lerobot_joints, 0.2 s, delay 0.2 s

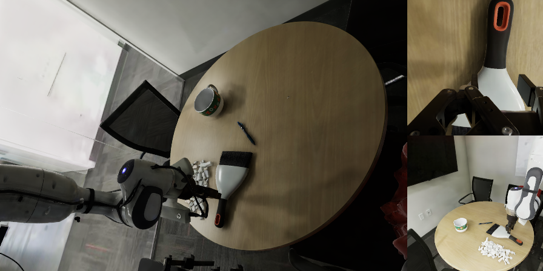R joints 1 33 -2 -144 6 178 0, 436 -15 85, 2 -2 -100, 13 99 -1, 52. Camera 282 -629 757, 38 67 -64, 12 -72 -68
{"j1.pos": 1.4, "j2.pos": 32.8, "j3.pos": -1.6, "j4.pos": -144.2, "j5.pos": 6.0, "j6.pos": 177.9, "j7.pos": 0.3, "grip.pos": 59}

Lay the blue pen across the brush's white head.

{"j1.pos": -6.4, "j2.pos": 40.0, "j3.pos": 1.6, "j4.pos": -121.9, "j5.pos": -2.4, "j6.pos": 161.5, "j7.pos": -16.9, "grip.pos": 59}
